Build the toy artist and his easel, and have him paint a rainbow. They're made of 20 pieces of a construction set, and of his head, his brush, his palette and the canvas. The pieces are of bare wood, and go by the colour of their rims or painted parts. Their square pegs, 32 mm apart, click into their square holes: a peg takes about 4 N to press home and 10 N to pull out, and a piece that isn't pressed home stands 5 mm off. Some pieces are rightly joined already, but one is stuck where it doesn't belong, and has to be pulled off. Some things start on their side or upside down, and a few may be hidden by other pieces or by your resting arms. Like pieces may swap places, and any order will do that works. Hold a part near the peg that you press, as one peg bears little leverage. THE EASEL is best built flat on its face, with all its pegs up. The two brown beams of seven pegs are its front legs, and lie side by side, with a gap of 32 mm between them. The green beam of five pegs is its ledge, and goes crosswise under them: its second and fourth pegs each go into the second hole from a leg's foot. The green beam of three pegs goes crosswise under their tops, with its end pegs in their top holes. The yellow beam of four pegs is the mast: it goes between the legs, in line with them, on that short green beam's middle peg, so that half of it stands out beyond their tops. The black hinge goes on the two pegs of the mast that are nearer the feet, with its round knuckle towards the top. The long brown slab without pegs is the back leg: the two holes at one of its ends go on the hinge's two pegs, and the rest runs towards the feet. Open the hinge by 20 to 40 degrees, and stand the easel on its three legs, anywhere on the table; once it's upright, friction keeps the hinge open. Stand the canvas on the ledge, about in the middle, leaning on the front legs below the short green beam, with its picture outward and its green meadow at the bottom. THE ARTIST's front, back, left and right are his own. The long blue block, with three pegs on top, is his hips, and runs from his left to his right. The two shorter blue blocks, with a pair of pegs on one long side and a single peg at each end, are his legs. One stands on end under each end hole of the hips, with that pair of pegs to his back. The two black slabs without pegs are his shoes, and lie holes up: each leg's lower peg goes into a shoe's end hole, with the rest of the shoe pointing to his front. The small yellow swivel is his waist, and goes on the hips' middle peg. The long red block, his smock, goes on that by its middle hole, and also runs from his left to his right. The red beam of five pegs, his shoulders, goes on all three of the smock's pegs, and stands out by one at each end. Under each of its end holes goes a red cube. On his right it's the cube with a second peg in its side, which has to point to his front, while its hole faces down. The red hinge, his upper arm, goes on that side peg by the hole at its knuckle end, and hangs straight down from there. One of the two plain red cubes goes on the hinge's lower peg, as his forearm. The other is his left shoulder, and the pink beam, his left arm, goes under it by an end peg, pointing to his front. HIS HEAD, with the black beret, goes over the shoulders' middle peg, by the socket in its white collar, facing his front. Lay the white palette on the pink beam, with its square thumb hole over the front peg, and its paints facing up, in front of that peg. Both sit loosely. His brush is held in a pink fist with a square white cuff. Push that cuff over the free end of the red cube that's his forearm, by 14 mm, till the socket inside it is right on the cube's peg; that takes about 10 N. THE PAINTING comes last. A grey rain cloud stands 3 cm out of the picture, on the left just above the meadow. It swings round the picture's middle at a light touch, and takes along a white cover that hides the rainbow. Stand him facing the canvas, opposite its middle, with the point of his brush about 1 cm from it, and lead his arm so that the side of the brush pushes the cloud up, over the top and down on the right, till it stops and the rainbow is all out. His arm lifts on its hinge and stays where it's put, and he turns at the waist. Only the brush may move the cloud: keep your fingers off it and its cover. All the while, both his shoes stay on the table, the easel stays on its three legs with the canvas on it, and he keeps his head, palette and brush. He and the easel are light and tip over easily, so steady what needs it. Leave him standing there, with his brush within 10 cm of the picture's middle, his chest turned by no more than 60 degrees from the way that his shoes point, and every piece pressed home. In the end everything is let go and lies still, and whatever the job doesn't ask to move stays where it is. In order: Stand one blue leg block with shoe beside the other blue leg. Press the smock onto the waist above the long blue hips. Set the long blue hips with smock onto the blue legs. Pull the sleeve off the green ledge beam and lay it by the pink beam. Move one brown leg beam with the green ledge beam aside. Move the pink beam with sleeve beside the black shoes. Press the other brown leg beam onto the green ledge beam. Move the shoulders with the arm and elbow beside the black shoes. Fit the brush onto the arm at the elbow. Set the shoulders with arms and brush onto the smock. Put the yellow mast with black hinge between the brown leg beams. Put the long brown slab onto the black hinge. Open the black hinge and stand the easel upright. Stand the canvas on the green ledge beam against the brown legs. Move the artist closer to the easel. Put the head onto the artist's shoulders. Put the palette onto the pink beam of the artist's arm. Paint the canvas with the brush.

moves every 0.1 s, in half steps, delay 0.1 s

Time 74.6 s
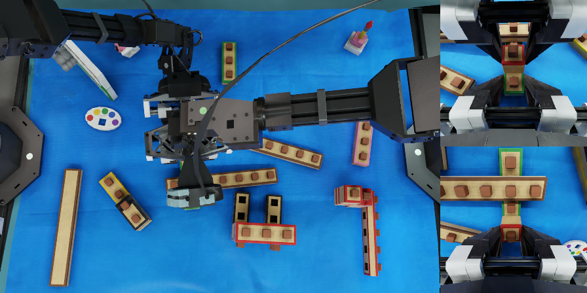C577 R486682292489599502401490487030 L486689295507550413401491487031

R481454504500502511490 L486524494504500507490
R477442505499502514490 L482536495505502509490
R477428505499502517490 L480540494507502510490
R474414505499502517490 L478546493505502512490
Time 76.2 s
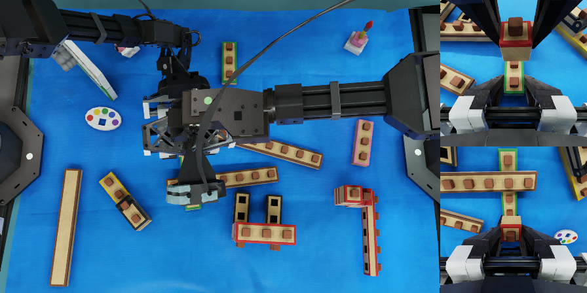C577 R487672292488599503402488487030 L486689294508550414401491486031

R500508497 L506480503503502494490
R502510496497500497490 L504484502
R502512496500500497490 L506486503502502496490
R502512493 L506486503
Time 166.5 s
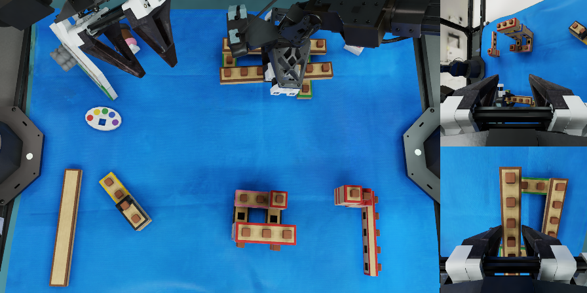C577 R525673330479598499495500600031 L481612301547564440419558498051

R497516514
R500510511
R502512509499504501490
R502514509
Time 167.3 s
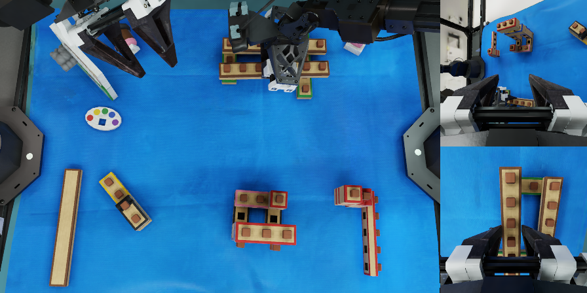C577 R525676334477597500497500600031 L481612301547564440419558498051

R501506501
R501504501
hold
hold
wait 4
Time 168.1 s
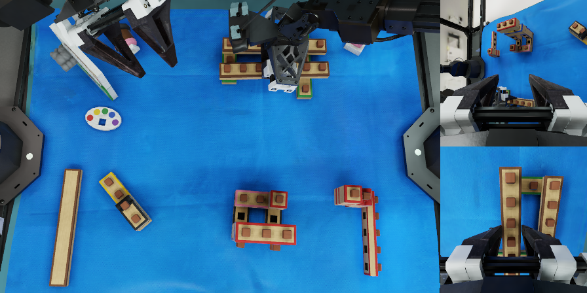C577 R525677334477597500498500600031 L481612301547564440419558498051

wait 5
R501502504
R504508507501502499490
R508512509500504497490
R505510506
R506510503
R506508503500502500490
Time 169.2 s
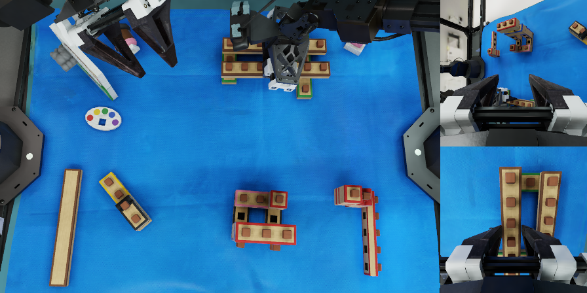C577 R526679335478597500500500600031 L481612301547564440419558498051

R503506500
hold
hold
hold
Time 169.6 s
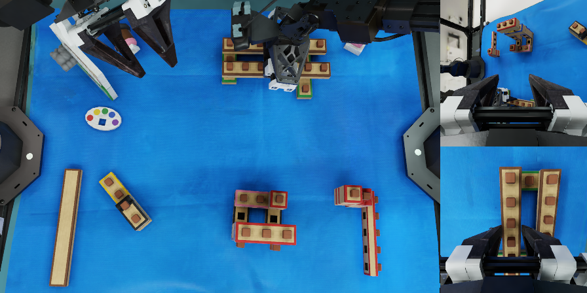C577 R526680335478597500501500600031 L481612301547564440419558498051

hold
hold
hold
hold
hold
R499500499500498500490
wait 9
R499504499
R503510500497500497490
R503514500
R501512499
R501510501
R501510501
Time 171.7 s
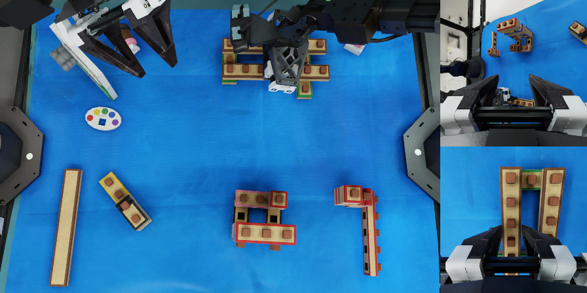C577 R526681335479598499501501600031 L481612301547564440419558498051

R500508500
R501508501
R500504503
R501504501
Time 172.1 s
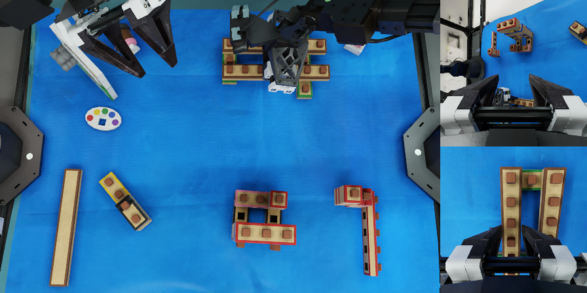C577 R526682335479598499500501600031 L481612301547564440419558498051

R501506501
R500504503
R500504503
R501504501
R501504501
R501506501
R500504503
R500504503
R501504501
R501506501
hold
R501504501
hold
R507514499
R512526492499498499490
R527542486496498490490
R541558476492496483490
R542558478491496481490
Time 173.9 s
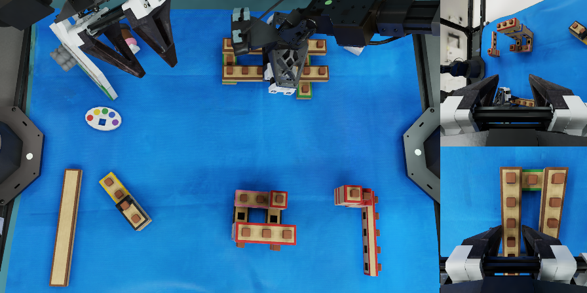C577 R526684335478597500500500600031 L481612301547564440419558498051

R545560478491498481490
R542560478491498481490
R541560476491500481490
R542558478491500481490
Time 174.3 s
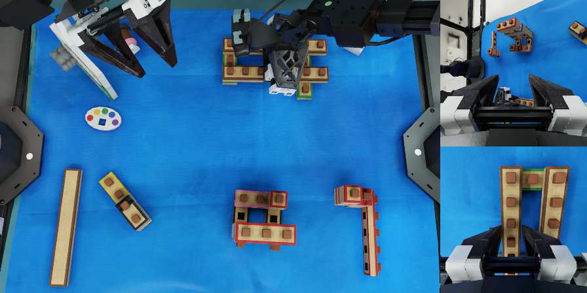C577 R527684335478597499499501600031 L481612301547564440419558498051

R541558476491498481490
R528538483495498488490
R512514492499500496490
R500496500501500501490
R487478507503500506490
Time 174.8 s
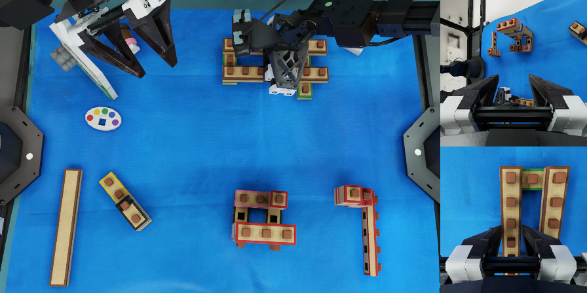C577 R527684335477597499500500600031 L481612301547564440419558498051

R493484507
R499494501501500501490
R500496500500500500490
R499496499500500500518
R499496499500500500518
R499496501500500500515
R500496503
R499494501
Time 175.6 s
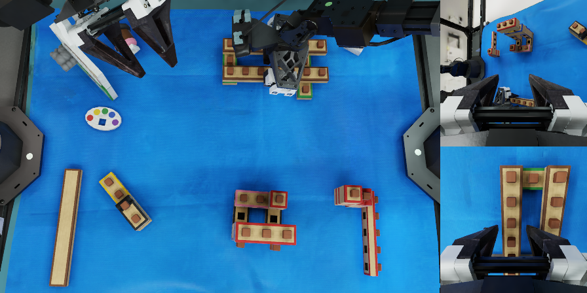C577 R527684335478597499499501600047 L481612301547564440419558498051

R497494500
R497494500
R497494503
R498494504
R497494503
R496494501
R497494503
R497494503
R497494503
R496494501
R496496501
R496494501
R496494501
R499496501
R497496503
R497496500
R497494497503500503500
R498494491504498504500
R499496496
R502500496501500501500
